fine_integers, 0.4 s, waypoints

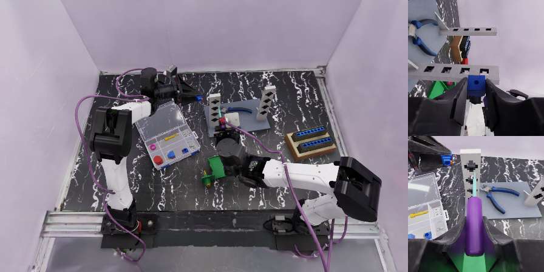R 279 -32 206, 98 13 -14, 13 -99 1, 22. L 447 61 189, 28 -95 -13, -3 -14 99, 24. Camera -186 13 939, 51 2 -86, 1 -100 -2
27909,-3234,20636,-23126,-1574,-20044,2174,44745,6078,18913,16927,1920,2648,2397

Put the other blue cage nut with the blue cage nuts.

28795,-10096,17222,-24040,-2525,-18875,1156,42362,7706,16409,19097,848,4387,1323
